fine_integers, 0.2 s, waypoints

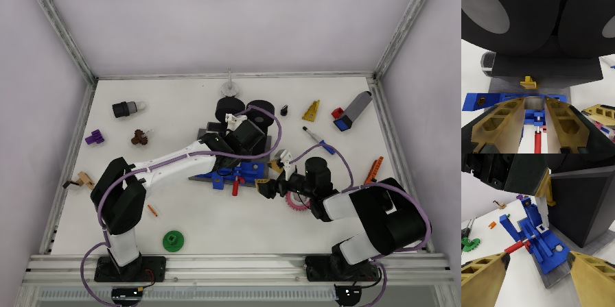R 269 -92 88, 47 82 -32, 79 -55 -25, 79. L 340 -5 141, 64 -8 -76, -12 -99 1, 26. Camera -159 -4 966, 49 2 -87, 0 -100 -2
26941,-9240,8788,-19355,-7991,-11955,7940,33955,-547,14118,28991,-1671,10649,2595

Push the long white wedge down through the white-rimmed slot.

26958,-9263,8779,-19347,-7983,-11959,8024,33993,-457,13818,28999,-1725,10704,0
